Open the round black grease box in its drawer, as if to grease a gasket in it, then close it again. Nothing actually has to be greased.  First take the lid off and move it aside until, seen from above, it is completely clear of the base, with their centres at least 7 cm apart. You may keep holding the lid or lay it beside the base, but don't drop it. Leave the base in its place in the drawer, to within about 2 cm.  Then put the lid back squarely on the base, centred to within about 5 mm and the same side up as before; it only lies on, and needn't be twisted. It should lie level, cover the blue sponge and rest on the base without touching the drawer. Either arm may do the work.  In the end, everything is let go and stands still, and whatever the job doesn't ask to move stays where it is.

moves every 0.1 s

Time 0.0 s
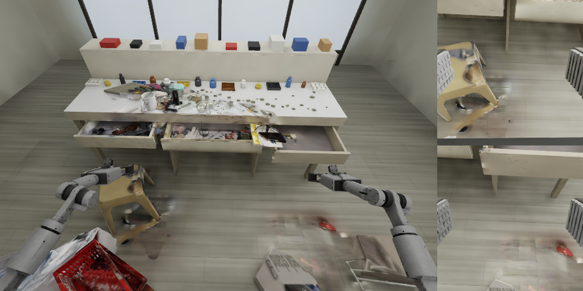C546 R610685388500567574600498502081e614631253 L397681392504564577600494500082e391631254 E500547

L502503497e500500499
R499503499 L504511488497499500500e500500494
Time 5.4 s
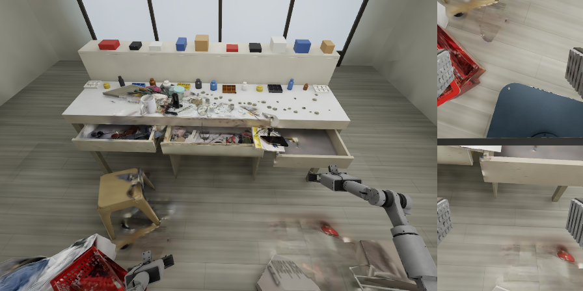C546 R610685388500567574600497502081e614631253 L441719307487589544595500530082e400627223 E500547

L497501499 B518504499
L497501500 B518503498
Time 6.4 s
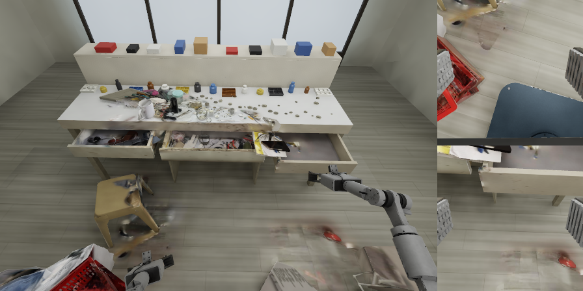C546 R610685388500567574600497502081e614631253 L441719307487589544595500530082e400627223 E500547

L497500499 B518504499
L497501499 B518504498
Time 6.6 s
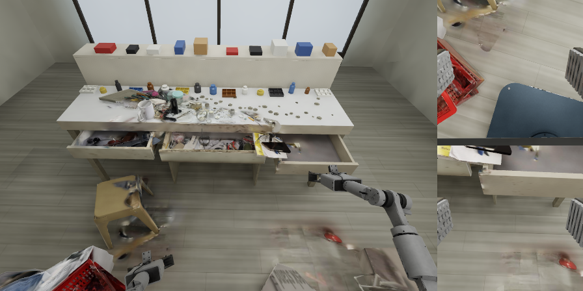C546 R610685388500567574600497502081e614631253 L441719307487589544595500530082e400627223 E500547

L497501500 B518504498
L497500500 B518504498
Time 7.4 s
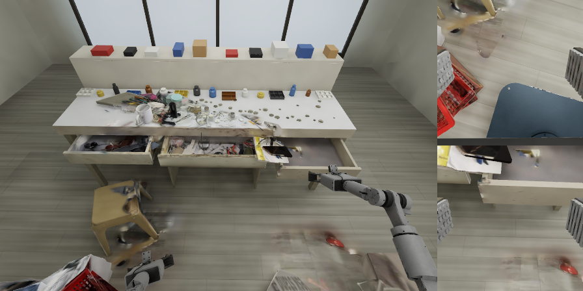C546 R610685388500567574600497502081e614631253 L441719307487589544595500530082e400627223 E500547

L497501499 B518503499
L497501500 B518503498
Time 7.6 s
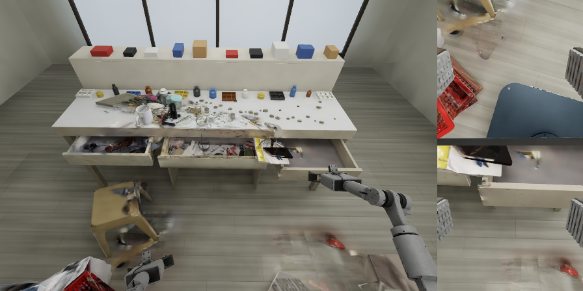C546 R610685388500567574600497502081e614631253 L441719307487589544595500530082e400627223 E500547

L497500500 B518503498
L497500500 B518504498
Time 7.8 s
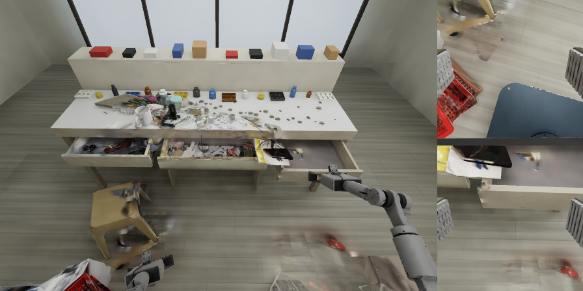C546 R610685388500567574600497502081e614631253 L441719307487589544595500530082e400627223 E500547

L497501499 B518504498
L497501499 B518504498
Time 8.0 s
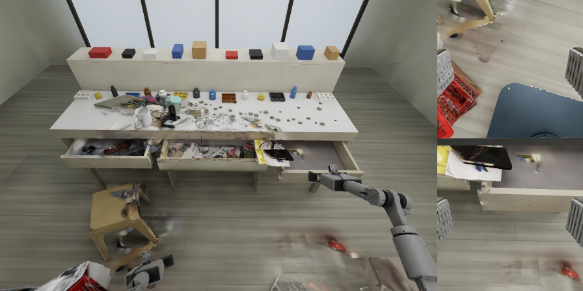C546 R610685388500567574600497502081e614631253 L441719307487589544595500530082e400627223 E500547

L497500500 B518504498
L497500500 B518504499
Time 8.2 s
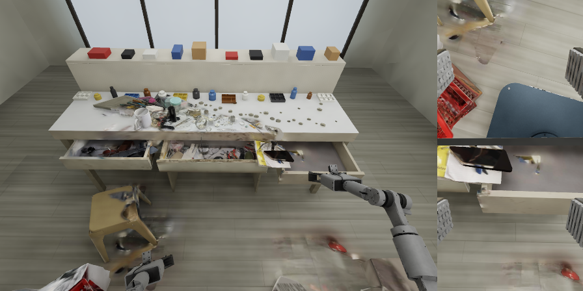C546 R610685388500567574600497502081e614631253 L441719307487589544595500530082e400627223 E500547

L497501499 B518504498
L497501499 B518504498
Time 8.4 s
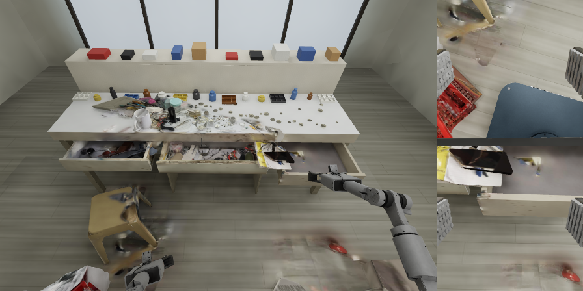C546 R610685388500567574600497502081e614631253 L441719307487589544595500530082e400627223 E500547

L497500500 B518504498
L497500500 B518504498
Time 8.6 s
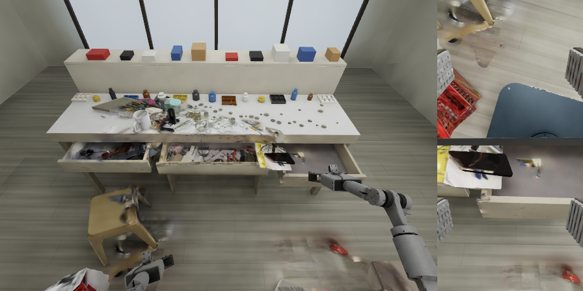C546 R610685388500567574600497502081e614631253 L441719307487589544595500530082e400627223 E500547

L497501500 B517504498
L497501500 B517504498
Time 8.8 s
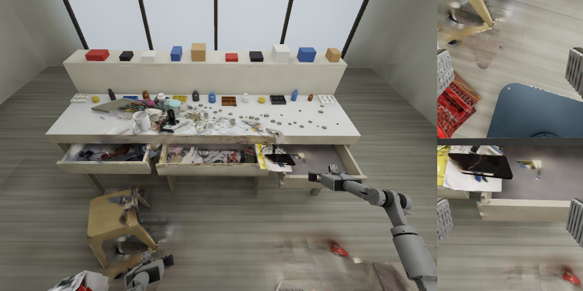C546 R610685388500567574600497502081e614631253 L441719307487589544595500530082e400627223 E500547

L497500499 B518504499
L498500499 B518504499
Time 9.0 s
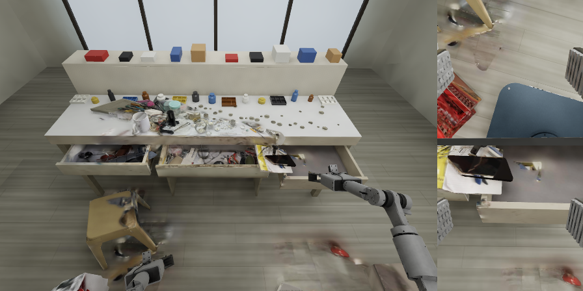C546 R610685388500567574600497502081e614631253 L441719307487589544595500530082e400627223 E500547

L498501500 B518504498
L497501500 B518504498
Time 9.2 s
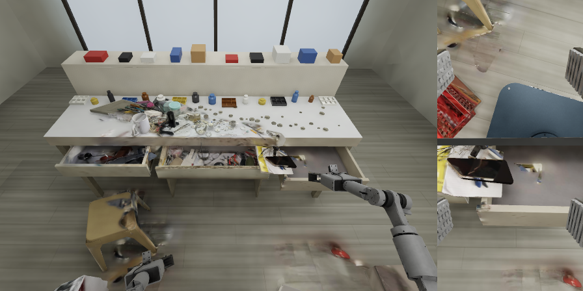C546 R610685388500567574600497502081e614631253 L441719307487589544595500530082e400627223 E500547

L497500499 B518504498
L497500499 B518504498
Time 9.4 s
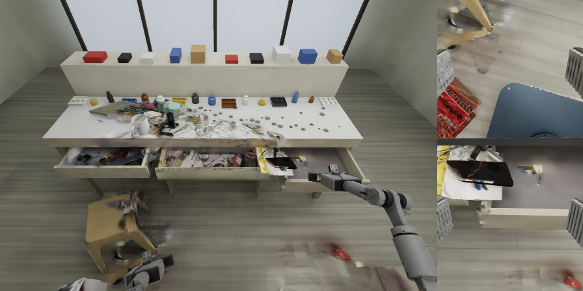C546 R610685388500567574600497502081e614631253 L441719307487589544595500530082e400627223 E500547

L497501500 B518503499
L497501500 B518503498
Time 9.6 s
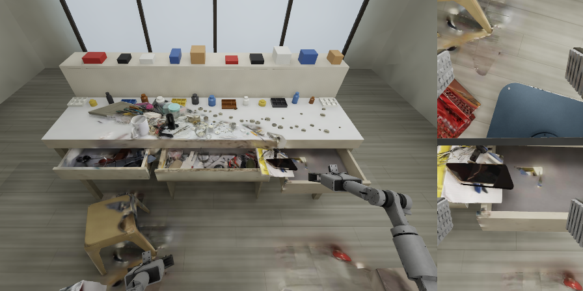C546 R610685388500567574600497502081e614631253 L441719307487589544595500530082e400627223 E500547

L497500500 B518503498
L497500499 B518504498
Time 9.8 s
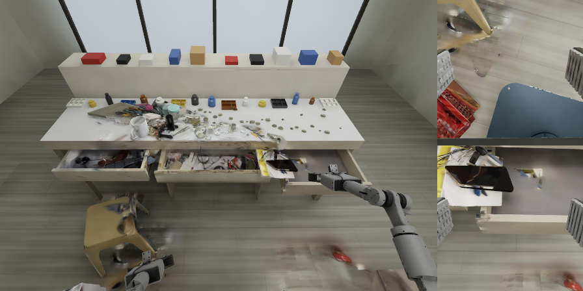C546 R610685388500567574600497502081e614631253 L441719307487589544595500530082e400627223 E500547

L497501499 B518504498
L497501500 B518504498
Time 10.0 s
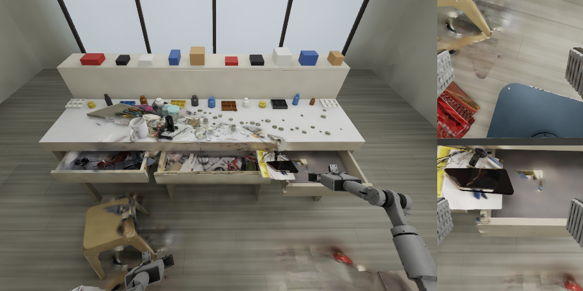C546 R610685388500567574600497502081e614631253 L441719307487589544595500530082e400627223 E500547

L497500500 B518504499
L497500499 B518504498
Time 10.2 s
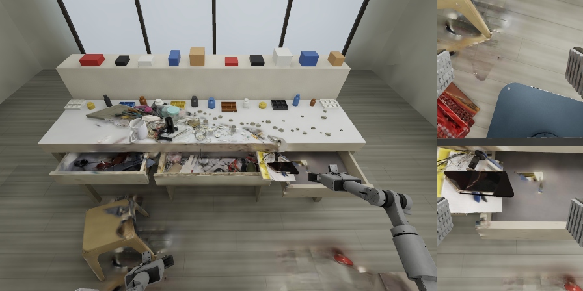C546 R610685388500567574600497502081e614631253 L441719307487589544595500530082e400627223 E500547

L497501499 B518504498
L497501500 B518504499
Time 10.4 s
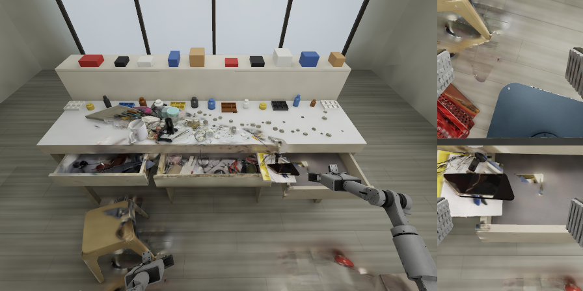C546 R610685388500567574600497502081e614631253 L441719307487589544595500530082e400627223 E500547

L497500500 B518504498
L497500500 B518504498
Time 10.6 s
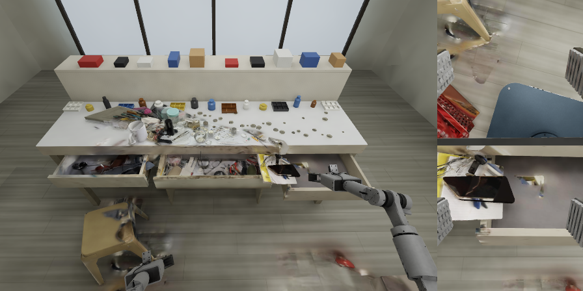C546 R610685388500567574600497502081e614631253 L441719307487589544595500530082e400627223 E500547

L497500500 B518504498
L497501499 B518504498
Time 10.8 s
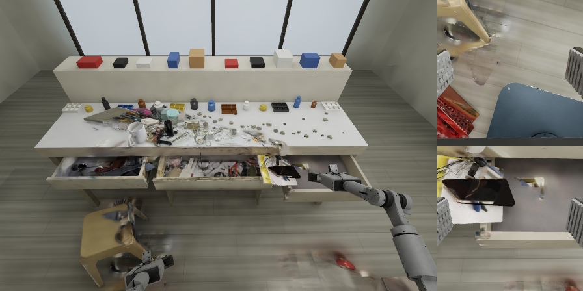C546 R610685388500567574600497502081e614631253 L441719307487589544595500530082e400627223 E500547

L497501499 B518504498
L497500499 B517504499
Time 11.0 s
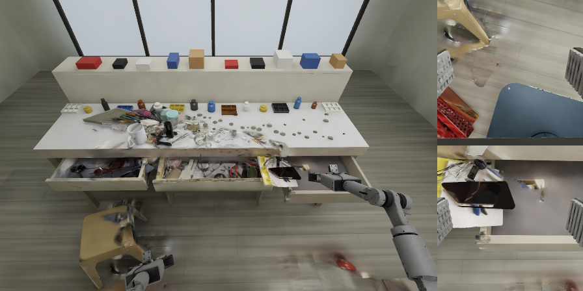C546 R610685388500567574600497502081e614631253 L441719307487589544595500530082e400627222 E500547

L497500500 B517504499
L497501500 B517504498
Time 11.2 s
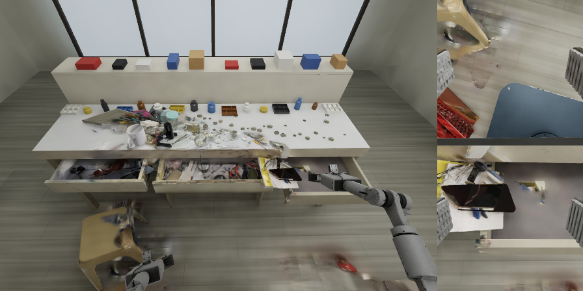C546 R610685388500567574600497502081e614631253 L441719307487589544595500530082e400627223 E500547

L497501500 B518504498
L497500500 B518502494
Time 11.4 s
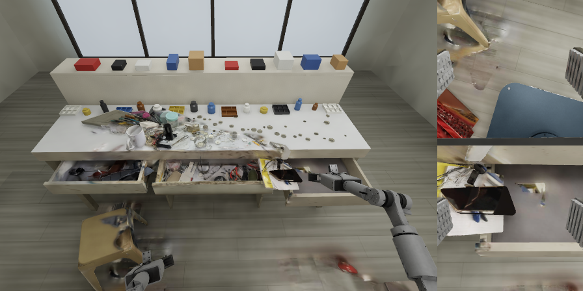C546 R610685388500567574600497502081e614631253 L441719307487589544595500530082e400627223 E500547

L497500499 B518501489
L497501499 B518500485
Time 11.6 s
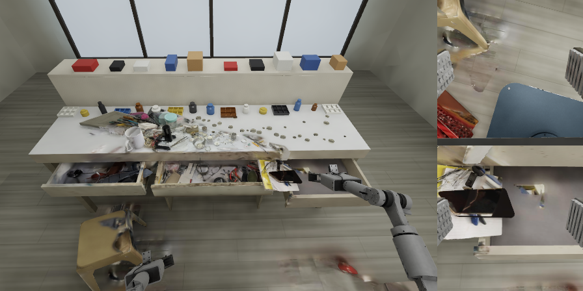C546 R610685388500567574600497502081e614631253 L441719307487589544595500530082e400627223 E500547

L497501500 B518500483
L497500500 B518499482
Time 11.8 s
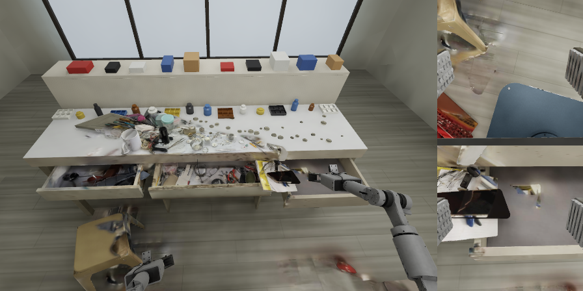C546 R610685388500567574600497502081e614631253 L441719307487589544595500530082e400627223 E500547

L497500500 B519499481
L497501499 B519499481
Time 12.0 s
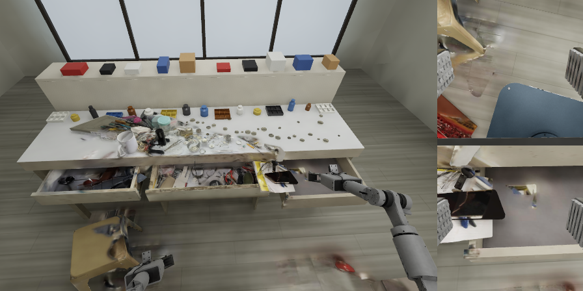C546 R610685388500567574600497502081e614631253 L441719307487589544595500530082e400627223 E500547

L497501499 B519499481
L497500500 B518499481
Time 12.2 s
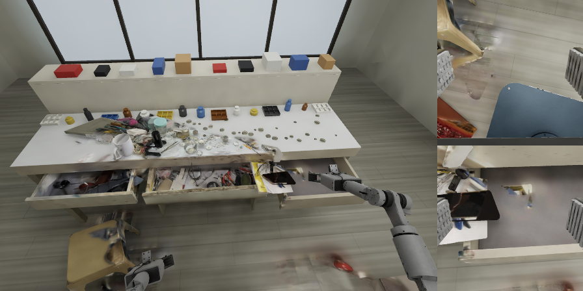C546 R610685388500567574600497502081e614631253 L441719307487589544595500530082e400627223 E500547

L497500500 B518498481
L497500500 B518498482
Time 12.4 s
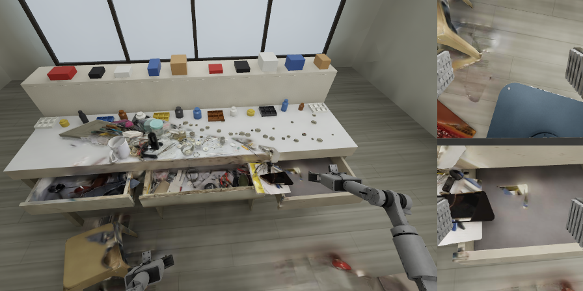C546 R610685388500567574600497502081e614631253 L441719307487589544595500530082e400627223 E500547

L497501499 B518498482
L497501499 B518499481
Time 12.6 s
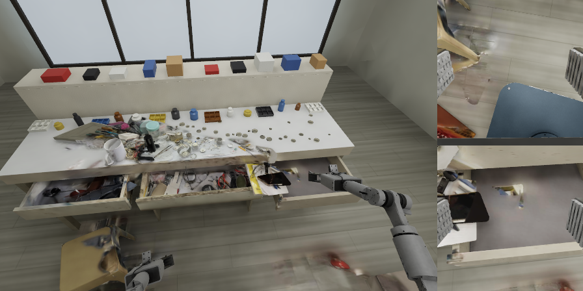C546 R610685388500567574600497502081e614631253 L441719307487589544595500530082e400627222 E500547

L498500500 B518499481
B518499481
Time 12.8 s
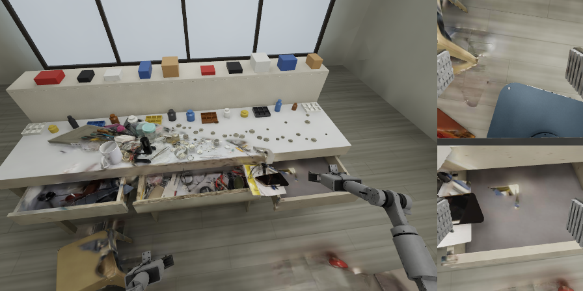C546 R610685388500567574600497502081e614631253 L441719307487589544595500530082e400627222 E500547

B518499481
B519498481
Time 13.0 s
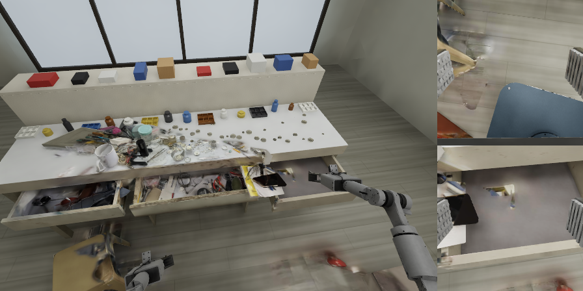C546 R610685388500567574600497502081e614631253 L441719307487589544595500530082e400627222 E500547

B519498482
B519498482
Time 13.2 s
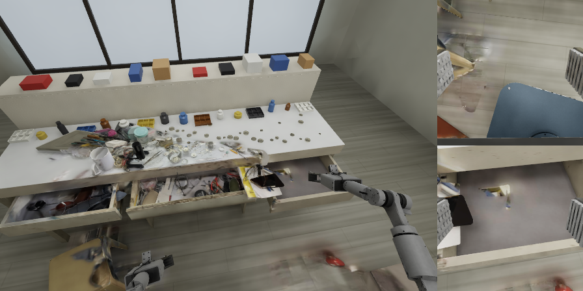C546 R610685388500567574600497502081e614631253 L441719307487589544595500530082e400627222 E500547

B518499482
B518499481
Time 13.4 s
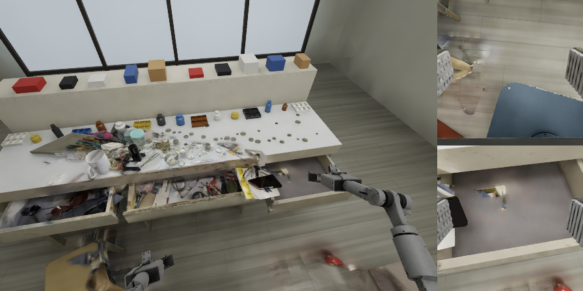C546 R610685388500567574600497502081e614631253 L441719307487589543595500530082e400627222 E500547

B518499481
B518499481
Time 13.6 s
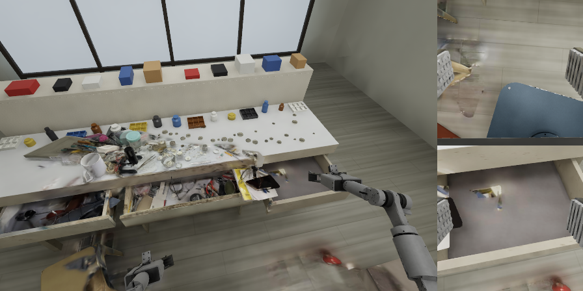C546 R610685388500567574600497502081e614631253 L441719307487589543595500530082e400627222 E500547

B519499481
B518499481
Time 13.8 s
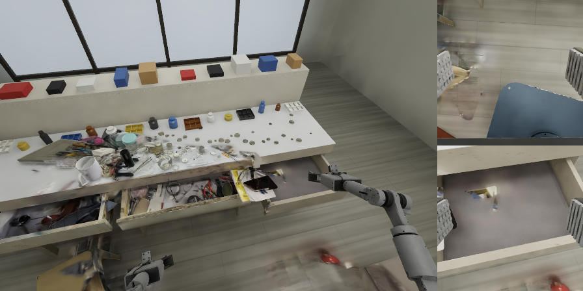C546 R610685388500567574600497502081e614631253 L441719307487589543595500530082e400627222 E500547

B518499481
B518499482
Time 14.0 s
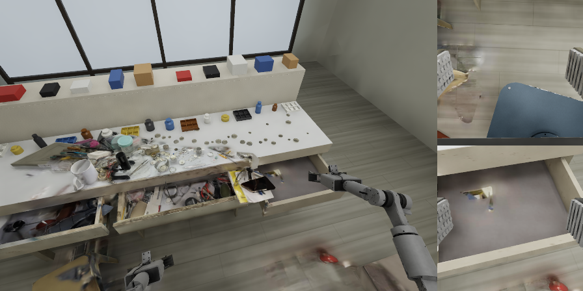C546 R610685388500567574600497502081e614631253 L441719307487589543595500530082e400627222 E500547

B518498482
B519498482
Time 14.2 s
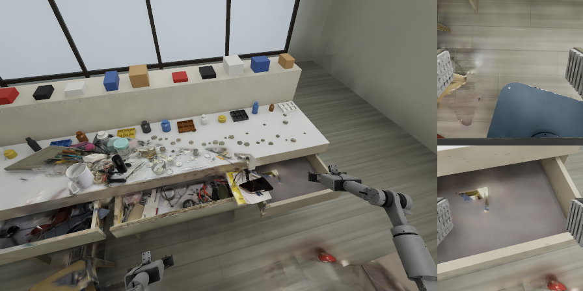C546 R610685388500567574600497502081e614631253 L441719307487589543595500530082e400627222 E500547

B519498481
B519499481
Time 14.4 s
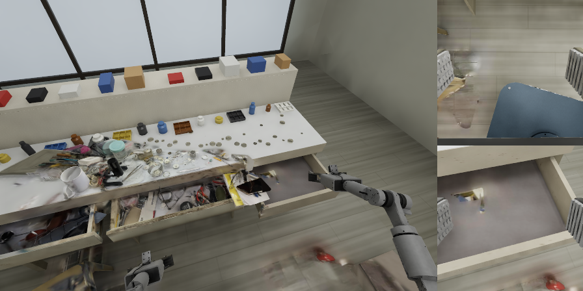C546 R610685388500567574600497502081e614631253 L441719307487589543595500530082e400627222 E500547

B519499481
B518499481
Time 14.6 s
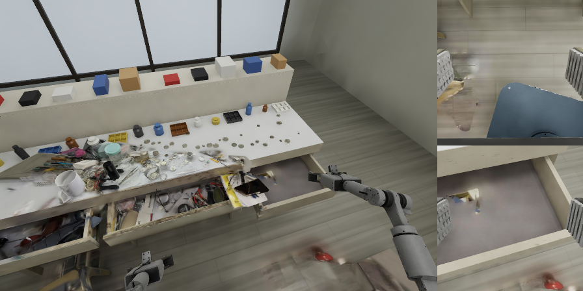C546 R610685388500567574600497502081e614631253 L441719307487589543595500530082e400627222 E500547

B518499481
B518499481
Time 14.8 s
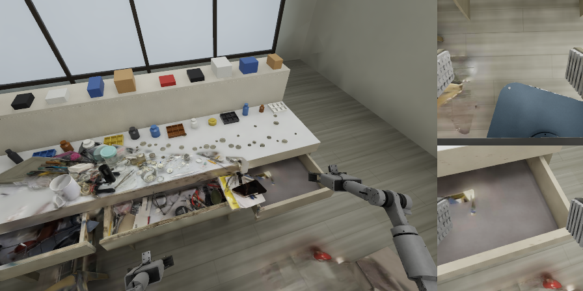C546 R610685388500567574600497502081e614631253 L441719307487589543595500530082e400627222 E500547

B518499481
B518499481
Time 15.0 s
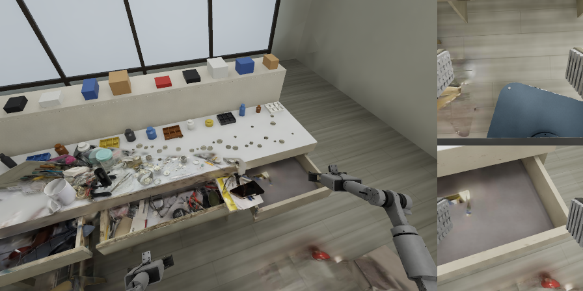C546 R610685388500567574600497502081e614631253 L441719307487589543595500530082e400627222 E500547

B518499482
B518499482
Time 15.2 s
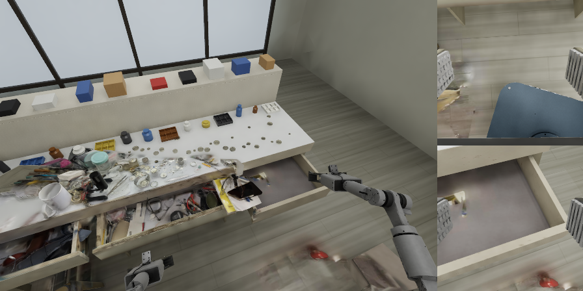C546 R610685388500567574600497502081e614631253 L441719307487589543595500530082e400627222 E500547

B519499482
B519499481
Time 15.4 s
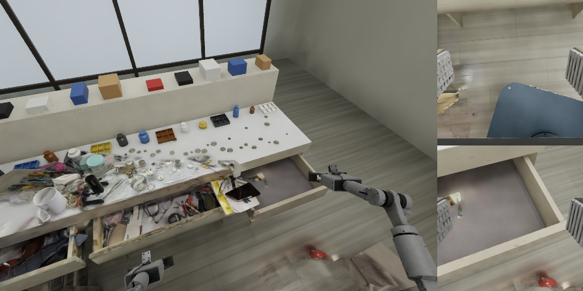C546 R610685388500567574600497502081e614631253 L441719307487589543595500530082e400627222 E500547

B519499481
B518499481
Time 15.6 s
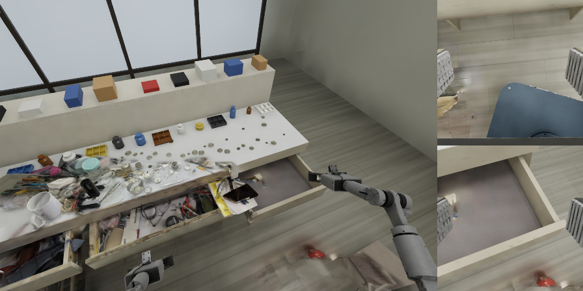C546 R610685388500567574600497502081e614631253 L441719307487589543595500530082e400627222 E500547

B518499481
B518499481
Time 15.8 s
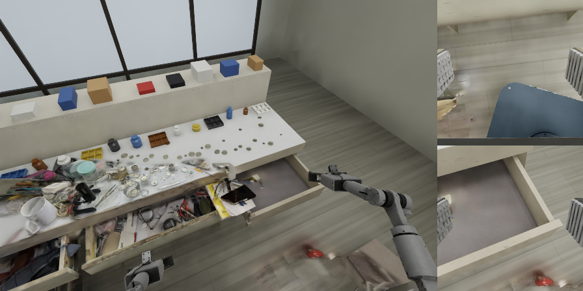C546 R610685388500567574600497502081e614631253 L441719307487589543595500530082e400627222 E500547

B518499482
B519499481
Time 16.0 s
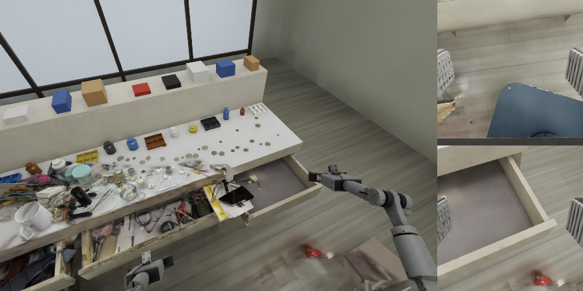C546 R610685388500567574600497502081e614631253 L441719307487589543595500530082e400627222 E500547

B519499482
B519499481
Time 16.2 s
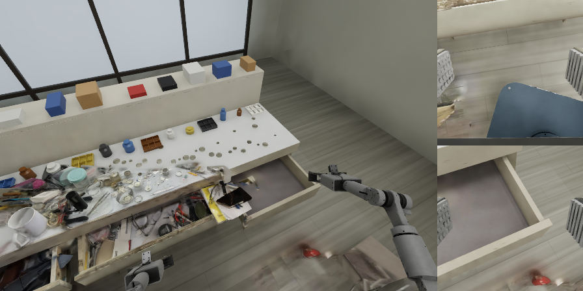C546 R610685388500567574600497502081e614631253 L441719307487589543595500530082e400627222 E500547

B518499481
B518499481
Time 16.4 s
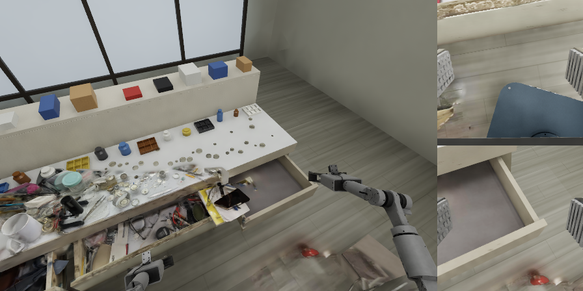C546 R610685388500567574600497502081e614631253 L441719307487589543595500530082e400627222 E500547

B518499481
B518499481
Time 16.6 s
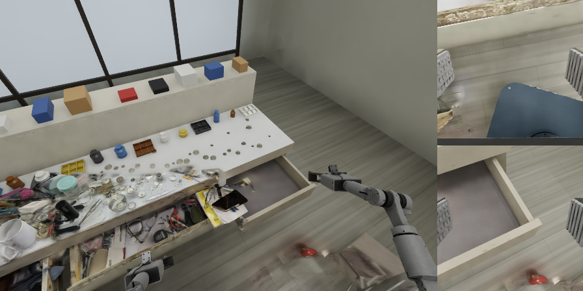C546 R610685388500567574600497502081e614631253 L441719307487589543595500530082e400627222 E500547

B518499482
B518499482
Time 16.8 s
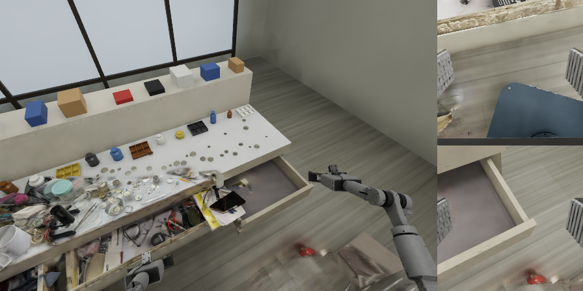C546 R610685388500567574600497502081e614631253 L441719307487589543595500530082e400627222 E500547

B518499482
B519499481
